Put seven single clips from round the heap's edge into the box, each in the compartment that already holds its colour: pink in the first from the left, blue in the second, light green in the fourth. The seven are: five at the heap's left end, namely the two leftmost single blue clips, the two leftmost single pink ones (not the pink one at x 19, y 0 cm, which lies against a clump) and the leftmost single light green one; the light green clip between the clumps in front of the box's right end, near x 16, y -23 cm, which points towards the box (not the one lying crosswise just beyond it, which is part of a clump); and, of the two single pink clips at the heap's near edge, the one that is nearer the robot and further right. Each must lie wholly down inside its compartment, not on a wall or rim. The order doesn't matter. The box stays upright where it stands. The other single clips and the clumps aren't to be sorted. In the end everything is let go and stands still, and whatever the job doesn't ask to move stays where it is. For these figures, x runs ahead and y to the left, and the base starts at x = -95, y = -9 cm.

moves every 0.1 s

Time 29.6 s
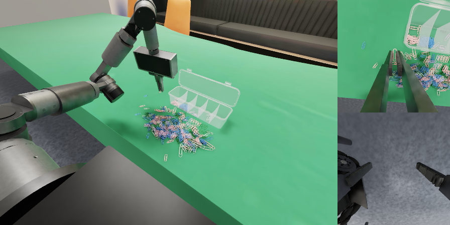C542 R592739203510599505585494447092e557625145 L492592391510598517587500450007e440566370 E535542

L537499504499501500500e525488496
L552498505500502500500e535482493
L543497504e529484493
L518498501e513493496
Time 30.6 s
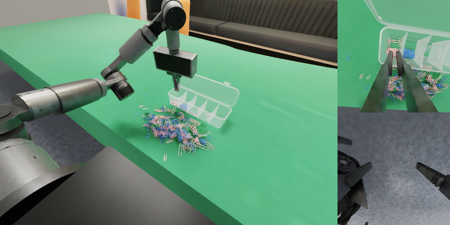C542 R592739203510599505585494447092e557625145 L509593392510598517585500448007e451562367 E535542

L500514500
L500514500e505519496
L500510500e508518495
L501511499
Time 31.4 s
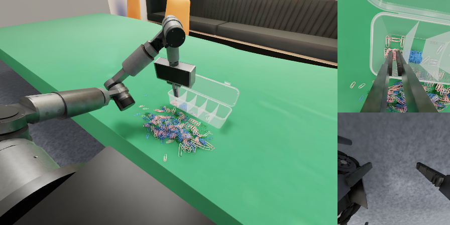C542 R592739203510599505585494447092e557625145 L509604393510598517586500449008e451573366 E535542

L500507500e506513495
L501508499
L500505499500500500511
L500502500500500500511
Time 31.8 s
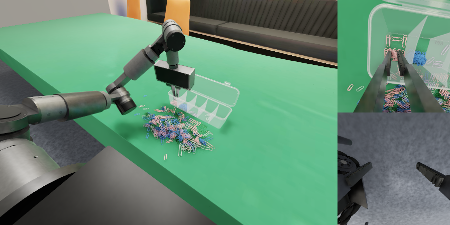C542 R592739203510599505585494447092e557625145 L509606392510598517586500449015e452576365 E535542

L500500500500500500506
hold
hold
hold
L500494500
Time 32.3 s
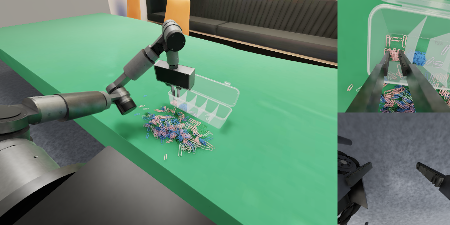C542 R592739203510599505585494447092e557625145 L509606392510598517586500449018e452575365 E535542

L500488500
L500485500
L500486500
L500486500e510495497
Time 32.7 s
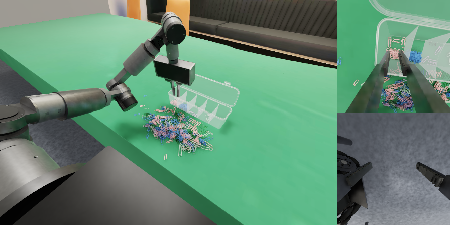C542 R592739203510599505585494447092e557625145 L509601393510598517586500449018e454572365 E535542

L500485500e512495496
L501485500
L501486500
L500486500
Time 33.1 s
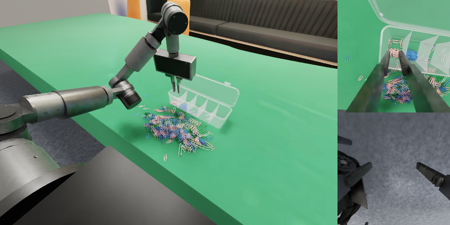C542 R592739203510599505585494447092e557625145 L509595393510598517586500449018e457569364 E535542

L500486500
L500485500
L500485500e509492496
L500485500e510492496
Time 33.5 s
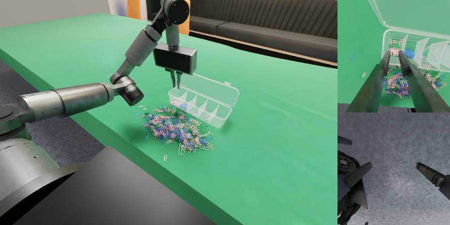C542 R592739203510599505585494447092e557625145 L509589393510598517586500449018e459565364 E535542

L501485499
L501487500
L500493500
L500498500
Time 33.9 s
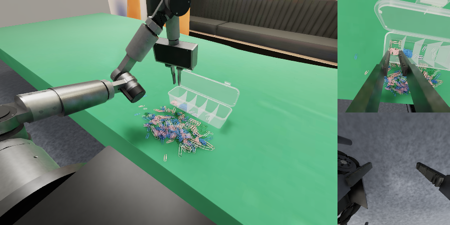C542 R592739203510599505585494447092e557625145 L509585393510598517586500449018e460562363 E535542

hold
hold
L496502503500502501500e494500503
L483511513499506503500e480501510
L466522524498510506500e461502516
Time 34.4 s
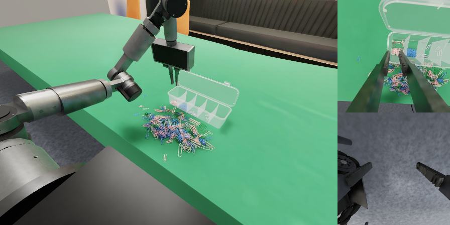C542 R592739203510599505585494447092e557625145 L504588396508598516582502443018e454562366 E535542

L452531528496513507500e446501519
L441536528494514507500e437499517
L435536523492512506500e435497512
L437532517492509505500e440495507
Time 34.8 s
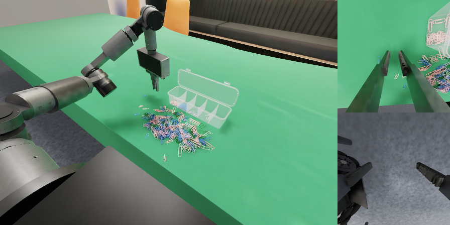C542 R592739203510599505585494447092e557625145 L480603406501600505568503427018e431561372 E535542

L448525510493507503500e452494502
L467515505495504501500e470496500
L487505502e488498500
L497501500
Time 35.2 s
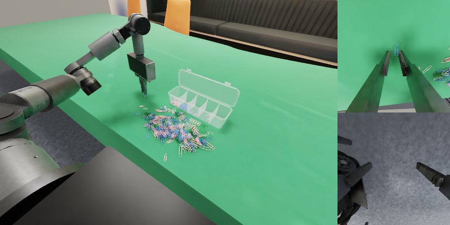C542 R592739203510599505585494447092e557625145 L468608408500600499565500424018e419560372 E535542

hold
hold
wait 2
L503504500
L505509500500501500500
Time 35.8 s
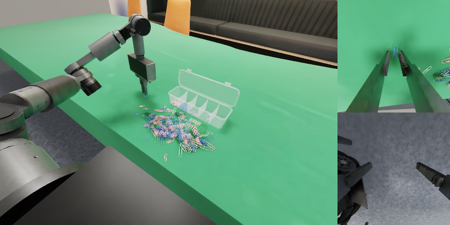C542 R592739203510599505585494447092e557625145 L469609408500600499564499423018e419561372 E535542

L503509499
L501507499e506515499
L500505500e508515499
L500505500
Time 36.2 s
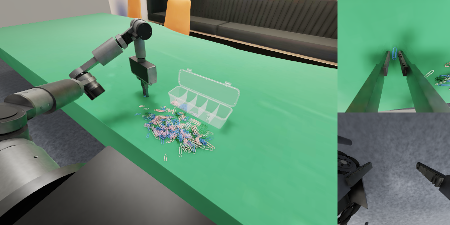C542 R592739203510599505585494447092e557625145 L470612408500600499564499423018e421565372 E535542

L500502500500500500489
L500500500500500500489
L500500500500500500495
hold
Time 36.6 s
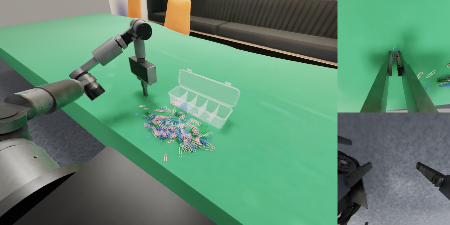C542 R592739203510599505585494447092e557625145 L469612409500600500564500423008e421565372 E535542

hold
hold
L501495501
L502490502
L502487501501500499500e507502500
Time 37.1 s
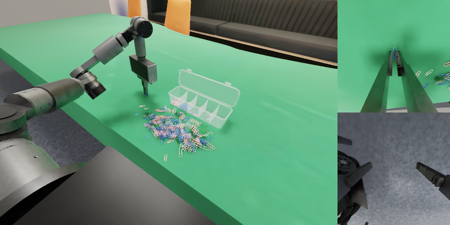C542 R592739203510599505585494447092e557625145 L470610409500600500564499423007e422564372 E535542

L500486500503499497500e502506499
L500486500503499496500
L500486500503499496500
L500486500503498497500
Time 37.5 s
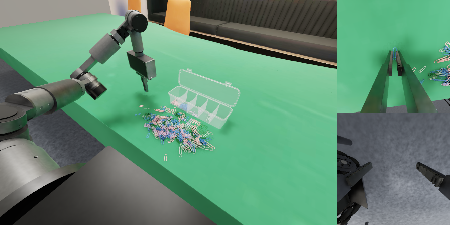C542 R592739203510599505585494447092e557625145 L471604409505600504565500424007e421565371 E535542

L499487500503498497500e501504499
L499486500503499497500e502506499
L500487499503499497500
L501486500503499496500
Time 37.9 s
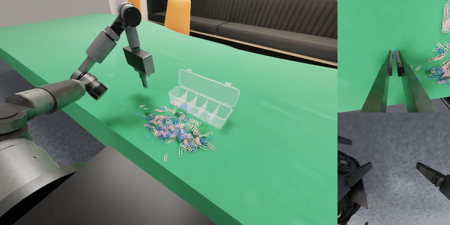C542 R592739203510599505585494447092e557625145 L471598408510599509566500425007e421566371 E535542

L500485500503499496500
L499485500503498496500
L499487500503498497500e502503499
L499493500e505504499
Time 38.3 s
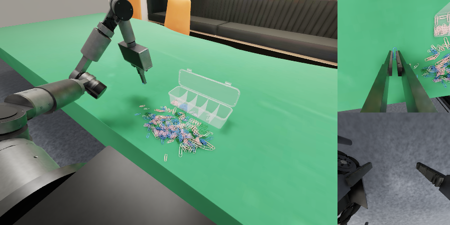C542 R592739203510599505585494447092e557625145 L470593409515598513568500427007e420566371 E535542

L501498499
hold
hold
hold
L511500497e507500500
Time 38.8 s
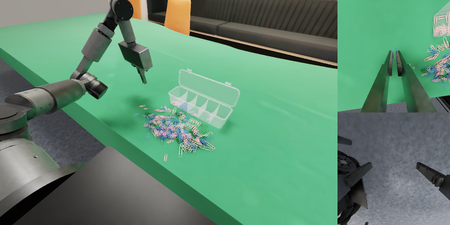C542 R592739203510599505585494447092e557625145 L471593408515598513568500427007e423566371 E535542

L541502486499500499500e529499500
L575502471498500499500e554496497
L594498457e571491492
L591493450e571487485
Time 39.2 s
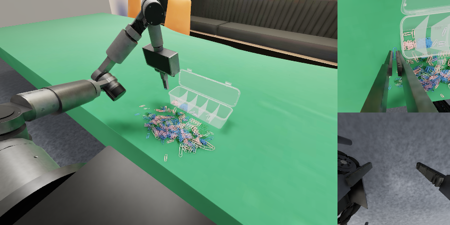C542 R592739203510599505585494447092e557625145 L502593395515598511569498428007e443565369 E535542

L578491451502502500500e561486482
L549492467503502500500e539489486
L519496486e516495494
L503499497
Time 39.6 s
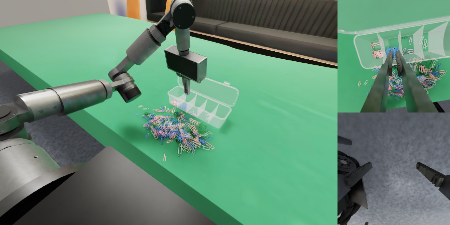C542 R592739203510599505585494447092e557625145 L520591383515598513567500426007e458562365 E535542

hold
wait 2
L500505500
L500511500
L499515501
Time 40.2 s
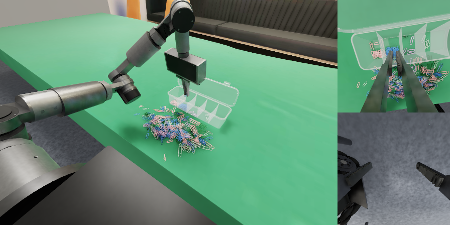C542 R592739203510599505585494447092e557625145 L519594383515598513567500426007e458564364 E535542

L500515501e506519495
L500510500e509517493
L501511498
L500513500
